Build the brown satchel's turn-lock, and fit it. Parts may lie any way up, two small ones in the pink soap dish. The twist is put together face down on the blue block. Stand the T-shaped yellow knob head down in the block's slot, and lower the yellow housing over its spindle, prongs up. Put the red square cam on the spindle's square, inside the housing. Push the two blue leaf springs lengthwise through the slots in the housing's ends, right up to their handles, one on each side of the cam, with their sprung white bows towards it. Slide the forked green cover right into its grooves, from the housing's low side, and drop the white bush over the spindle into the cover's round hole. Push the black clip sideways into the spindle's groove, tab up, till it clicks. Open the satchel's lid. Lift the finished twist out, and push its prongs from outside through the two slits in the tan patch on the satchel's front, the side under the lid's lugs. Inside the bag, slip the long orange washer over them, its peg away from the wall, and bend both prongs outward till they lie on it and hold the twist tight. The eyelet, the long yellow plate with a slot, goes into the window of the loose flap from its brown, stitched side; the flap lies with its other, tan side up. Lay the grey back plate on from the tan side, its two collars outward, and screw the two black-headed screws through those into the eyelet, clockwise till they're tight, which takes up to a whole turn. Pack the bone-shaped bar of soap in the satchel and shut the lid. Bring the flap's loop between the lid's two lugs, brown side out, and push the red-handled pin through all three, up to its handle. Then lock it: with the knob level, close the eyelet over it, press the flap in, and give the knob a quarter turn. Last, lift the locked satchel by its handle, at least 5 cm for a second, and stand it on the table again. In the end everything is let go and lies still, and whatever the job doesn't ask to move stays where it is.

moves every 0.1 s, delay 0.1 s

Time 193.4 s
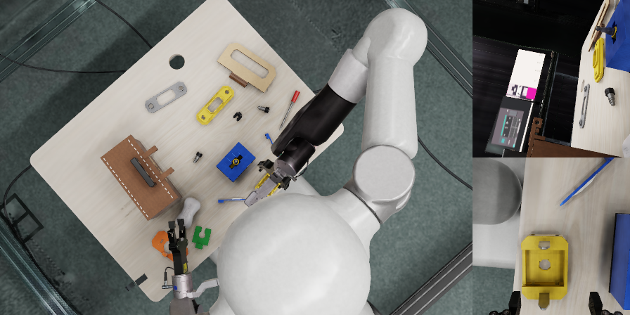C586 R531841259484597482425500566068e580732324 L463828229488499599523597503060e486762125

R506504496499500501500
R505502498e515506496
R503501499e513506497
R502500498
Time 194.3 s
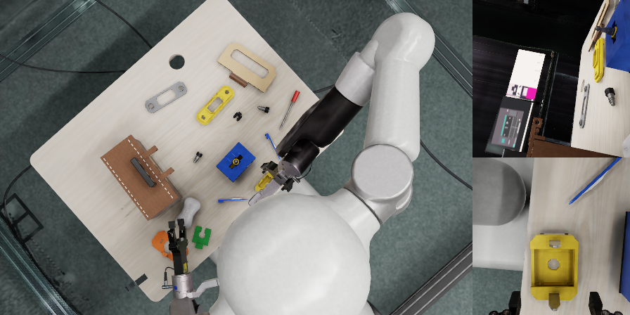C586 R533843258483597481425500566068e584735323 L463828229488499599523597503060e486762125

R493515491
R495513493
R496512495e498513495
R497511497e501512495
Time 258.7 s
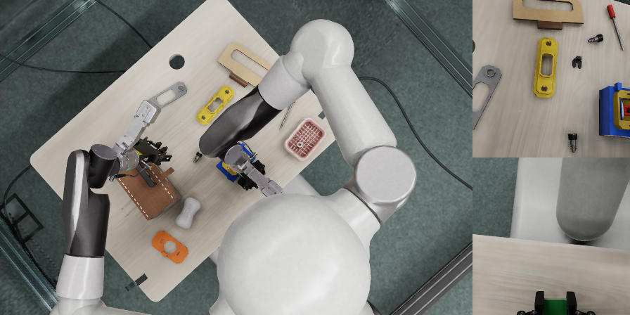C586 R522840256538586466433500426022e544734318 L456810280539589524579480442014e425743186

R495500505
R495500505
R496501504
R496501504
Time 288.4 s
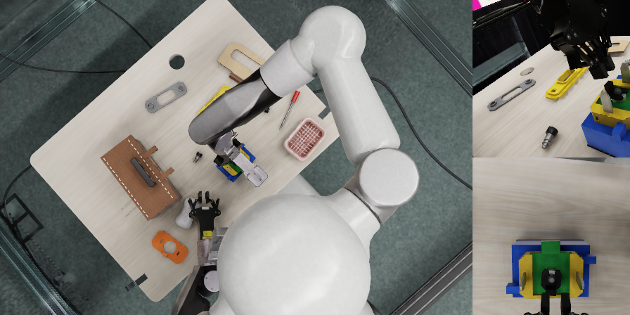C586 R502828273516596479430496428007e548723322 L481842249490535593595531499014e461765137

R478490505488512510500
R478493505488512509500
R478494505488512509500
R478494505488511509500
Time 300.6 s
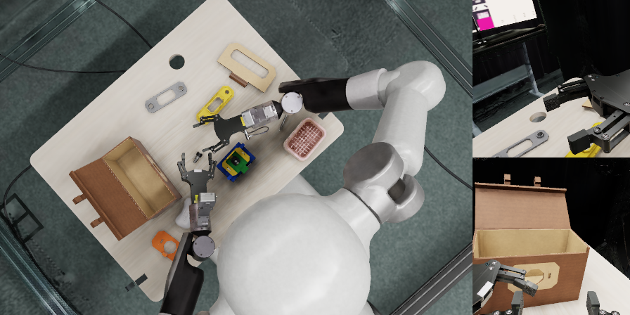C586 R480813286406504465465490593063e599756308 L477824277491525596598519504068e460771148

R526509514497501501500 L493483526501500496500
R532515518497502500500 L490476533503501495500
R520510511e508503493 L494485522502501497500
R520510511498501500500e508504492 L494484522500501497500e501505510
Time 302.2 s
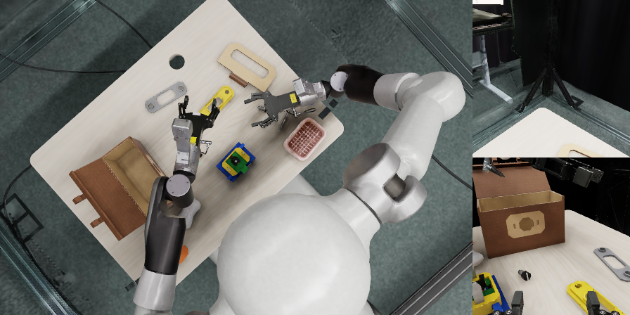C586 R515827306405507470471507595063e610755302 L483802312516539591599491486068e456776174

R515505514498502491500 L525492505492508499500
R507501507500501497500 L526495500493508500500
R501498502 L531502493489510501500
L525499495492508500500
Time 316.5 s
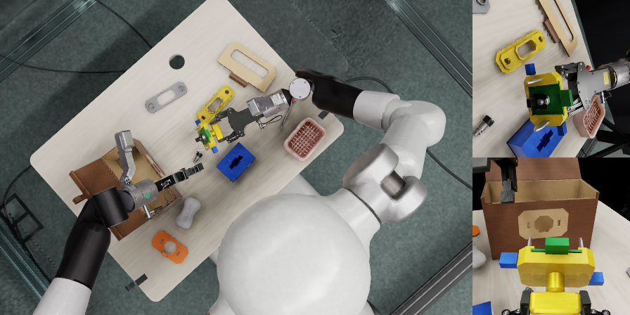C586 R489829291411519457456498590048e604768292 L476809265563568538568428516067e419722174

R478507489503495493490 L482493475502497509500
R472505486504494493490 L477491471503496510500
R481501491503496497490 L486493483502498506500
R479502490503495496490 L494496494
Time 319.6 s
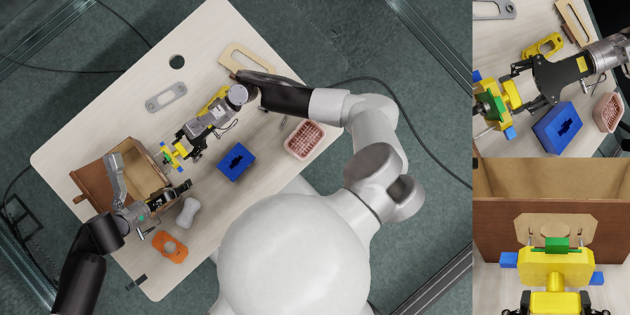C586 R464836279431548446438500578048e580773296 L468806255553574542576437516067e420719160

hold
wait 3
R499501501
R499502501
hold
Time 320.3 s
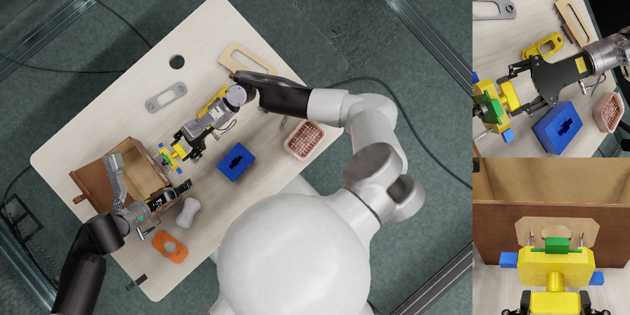C586 R463836278431548445437499578048e579773296 L468806255553574542576437516067e420719160

hold
hold
hold
R499499500
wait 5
R497499497
R495499495
R494499495
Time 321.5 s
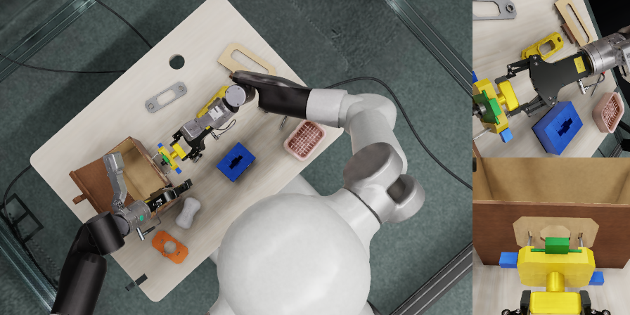C586 R462836278431548446437499578048e579774296 L468806255553574542576437516067e421719159

R495499496
R495500496
R495500496
R497500498
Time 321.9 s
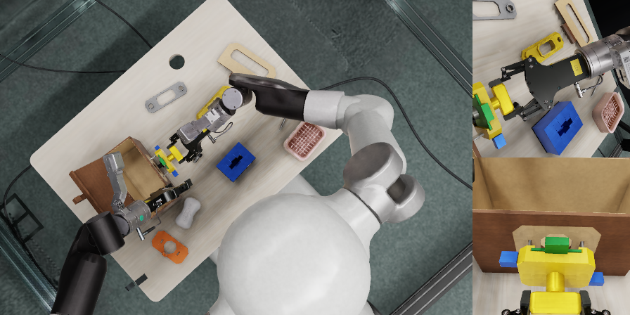C586 R460836276431548445437499578048e578774295 L468806255553574542576437516067e421719159

hold
hold
hold
R496501497
R492501494
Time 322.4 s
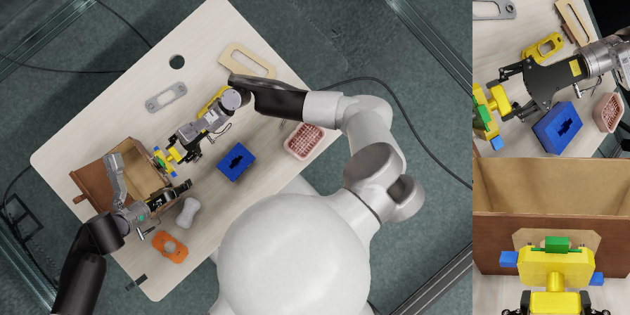C586 R459836275431548445437499578048e577774295 L468806255553574542576437516067e421719159

R492501493
R493501495
R494501495
R495500496
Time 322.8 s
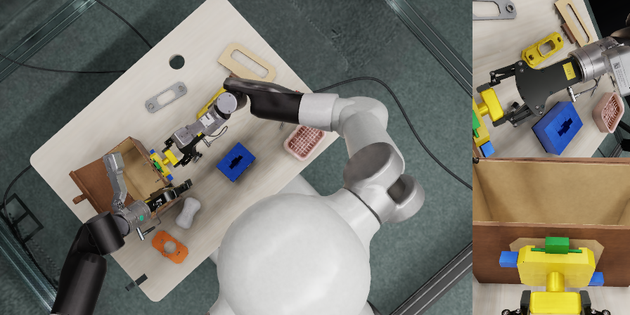C586 R457836273431548445437499578048e574775294 L468806255553574542576437516067e421719159

R499503499497500504490
R502505501494500508490
R503505501495501505490
R501502500
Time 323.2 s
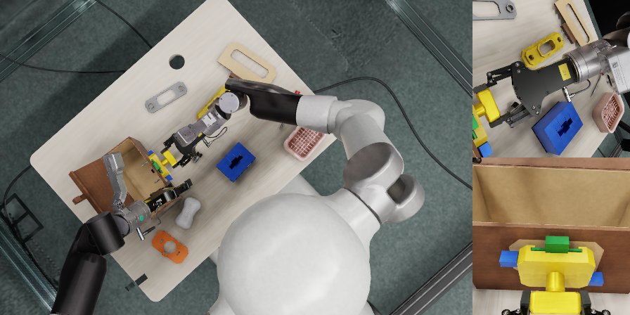C586 R456837273428541443437498578048e573776293 L468806255553574542576437516067e421719159

hold
hold
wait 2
R501501500500500500514
R501501500500500500512
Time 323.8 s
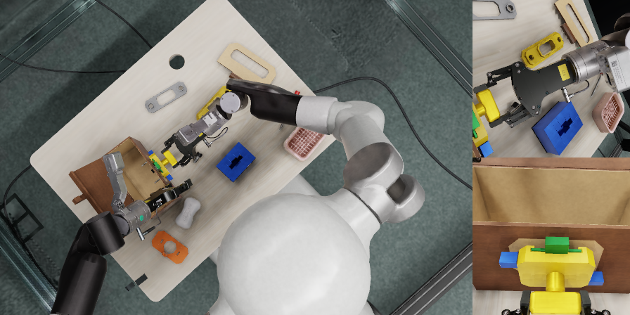C586 R456837273428540443438498578048e573776292 L468806255553574542576437516067e421719159

R500501500500500500510
hold
hold
R502502500
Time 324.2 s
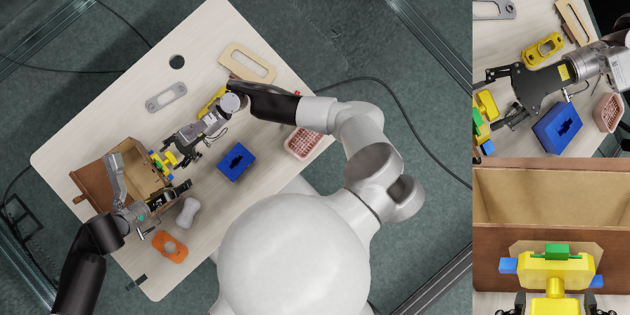C586 R456837273428539443438498578058e573776292 L468806255553574542576437516067e421719159

R501502500
R501501501
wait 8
R510496507 L495502487499505504461
R519491514 L491504473498511509461
R518492514 L488503469498513511472
R513495509 L488503469498514511491
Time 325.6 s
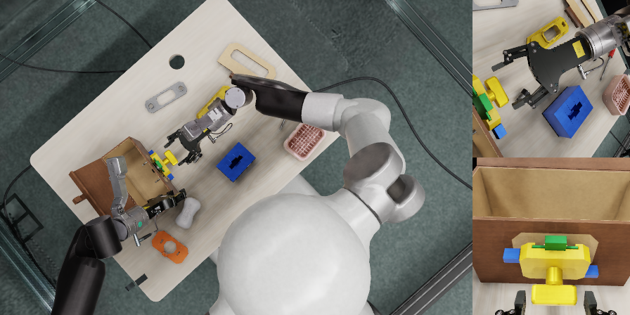C586 R460835276428540443438498578058e577775294 L466808248550579535582444509033e421718157

R506497503 L488504469498514511500
R502500501 L488506469498513511500
R500500498 L489508469498513511500
L489510468498513511500
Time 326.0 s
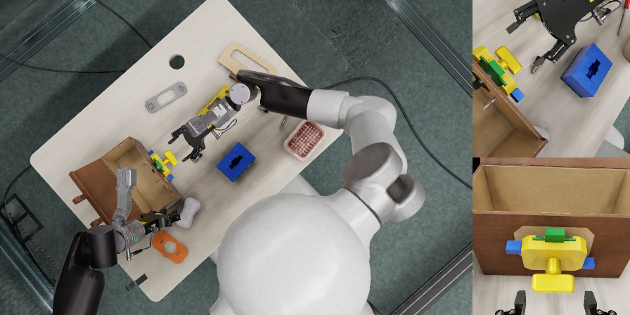C586 R462834278428540444438498578058e579774295 L461810234542588523591459493028e423715151

L489512468498513511500
L490514469498513510500
L495508481499508506500
L495510481498507506500
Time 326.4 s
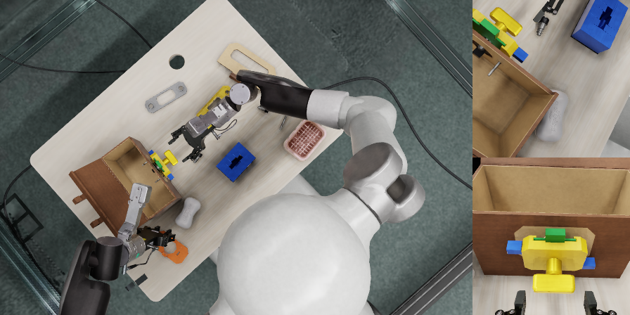C586 R462834278428540443438498578058e579774295 L457816222531594514593472477028e425714146

L491516476498511509500
L495513480498508506500
L496514481499507505500
L493520477499510507500
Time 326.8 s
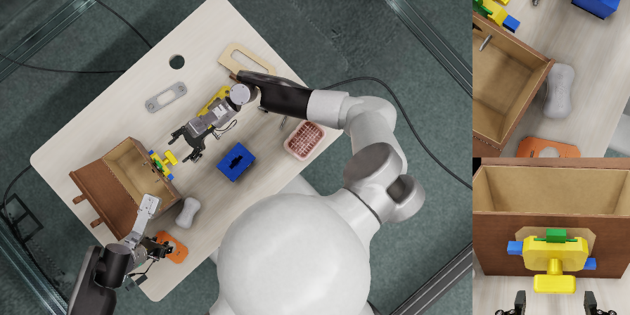C586 R462834278428540443438498578058e579774295 L453821214522597508592482466028e426714144

L496518478498508506500
L496518478498508506500
L494520478498509507500
L496520478498508506500
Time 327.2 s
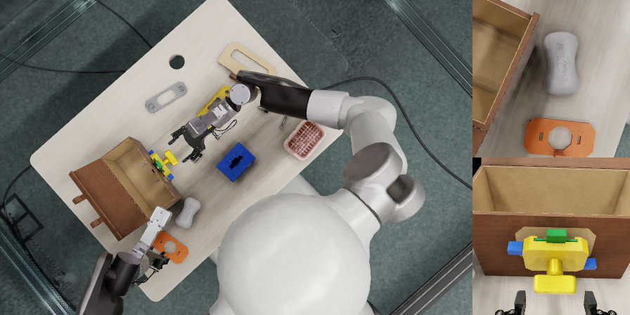C586 R462834278428540443438498578058e579774295 L450828206512599504589491454028e427715143

L498511488499505503500e503506496
L499509490499504502500e503507496
L498510488499504503500
L498511488498504503500
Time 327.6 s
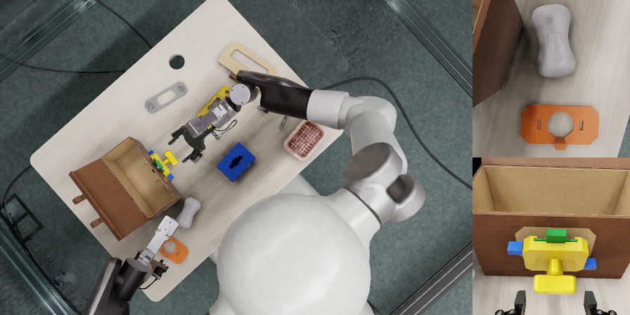C586 R462834278428540443438498578058e579774295 L448833201506600502585496447028e428717142

L498509491499503502500
L498507493499503502500
L499506493499502502500
L499505494499502502500
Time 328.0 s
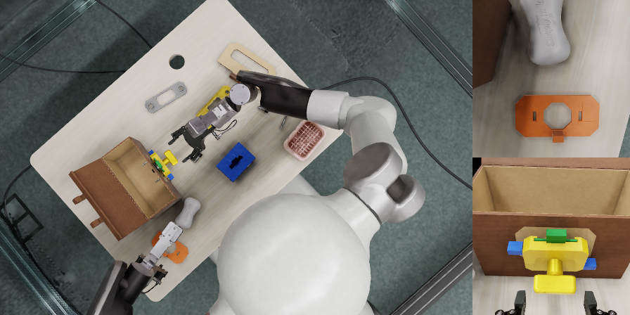C586 R462834278428540443438498578058e579774295 L447837197503600501583498444028e428717142

L499506494500503502500
L498506495500503502500e503505496
L500504496e503504496
L501502496
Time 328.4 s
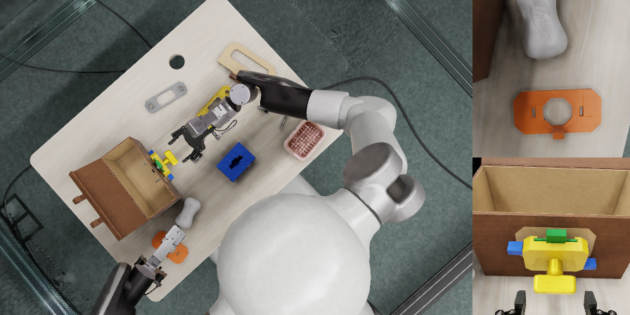C586 R462834278428540443438498578058e579774295 L447838196500600501581501441028e428718141

hold
hold
hold
L505509506
L510517513
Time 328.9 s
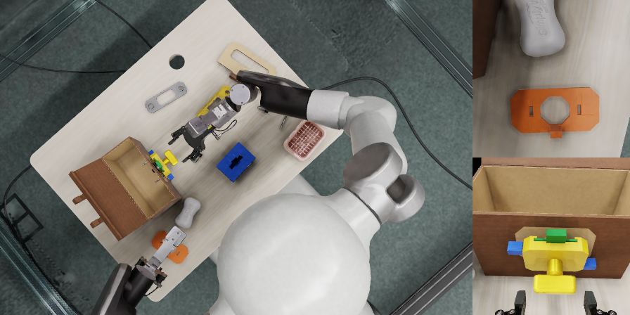C586 R462834278428540443438498578058e579774295 L447839195500600500581500441028e428719142

L513520516
L512518513
L509514510
L506512506
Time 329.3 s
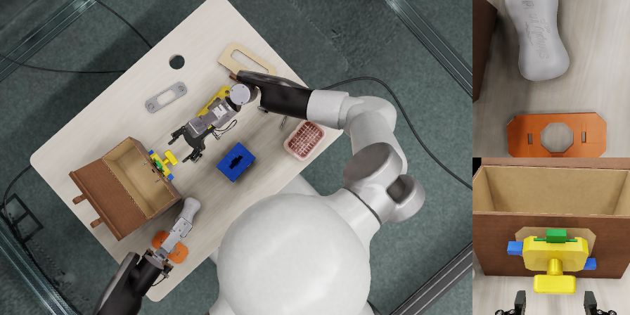C586 R462834278428540443438498578058e579774295 L451846200500600500581500441028e425725150

L503511504
L503510503
L502507503
L502506502
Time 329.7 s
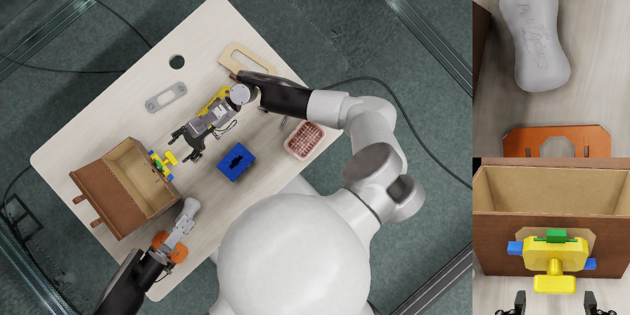C586 R462834278428540443438498578058e579774295 L451850201500600500581500441028e424728154

L501507502
L501508501
L501508501
L502505501
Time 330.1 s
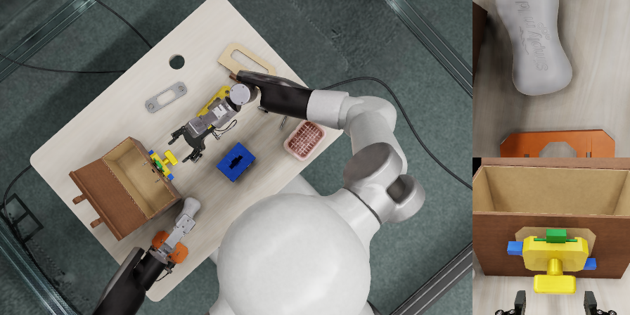C586 R462834278428540443438498578058e579774295 L451853201500600500581500441028e424730155

L502501502500500499472
L501500502500500499472
L500500502500500500483
L500500502500500500487
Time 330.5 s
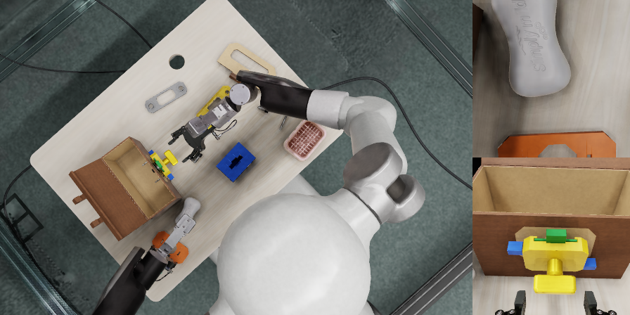C586 R462834278428540443438498578058e579774295 L452854201501600500581499441014e424730155

L500500502500500500487
L500500502500500500487
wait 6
R509495497506497504464 L500489500
R518489494512494508464 L500478500
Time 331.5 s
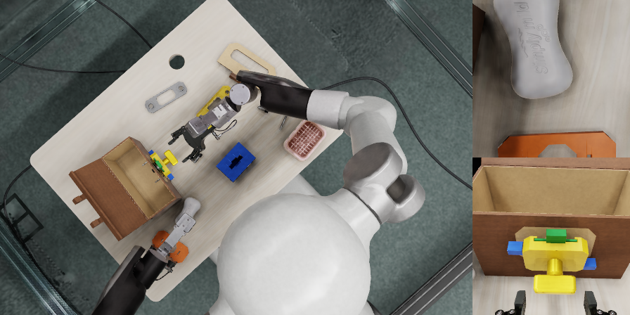C586 R463833278428540443437496578053e580774295 L452853202500600499581499441014e424730156

R522490493512493507474 L504470506500501497490
R519492494511494506492 L508468511500503495490
R516493495510495506500 L508467515501504495490
R516493495509495506500 L509468516500504494490
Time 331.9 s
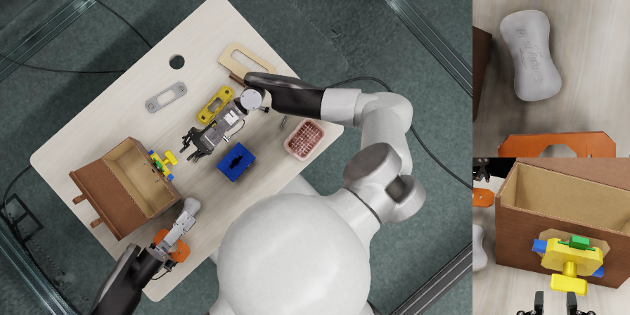C586 R469829275428541444433477570023e588771297 L455842205506600499579495439014e423725153

R517493495509495505500 L509469517500505493490
R517492495510495506500 L509469519500505493490
R511496497506497504500 L505480513501503496490
R511497497505497503500 L506480515501504496490
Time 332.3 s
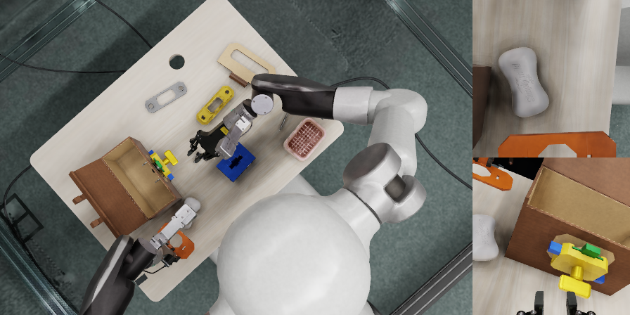C586 R475825273428542445431463562022e595768298 L459830210515599497574487434014e422720154

R513494496508496505500 L512475516500505493490
R516492495510495506500 L513470522500506492490
R511496497506497503500 L507481514500504495490
R511495497506497503500 L507484517501504494490
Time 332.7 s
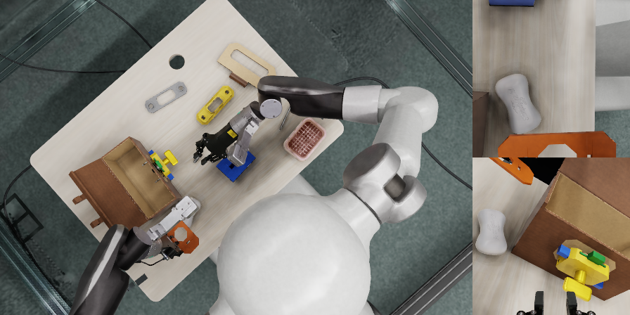C586 R479823272428543445431452554022e600765299 L463821216524597495568479430014e421717158

R514493496509496505500 L513481521499506490490
R516492496510495506500 L513479526499507490490
R517491495510495506500 L514486529499507490490
R519490495511494507500 L517492531499508488490
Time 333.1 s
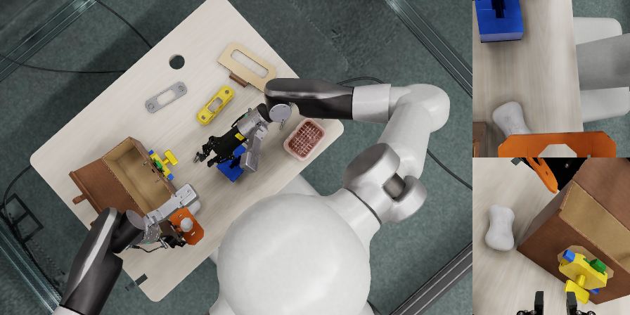C586 R484820270428544446432441543022e605762299 L468814224537593491559469426014e419716166

R516493495509495506500 L513496525499507490490
R515493496509495505500 L513504523499506490490
R515492495510495506500 L514509524498506490490
R515492496509496505500 L514511523498506490490
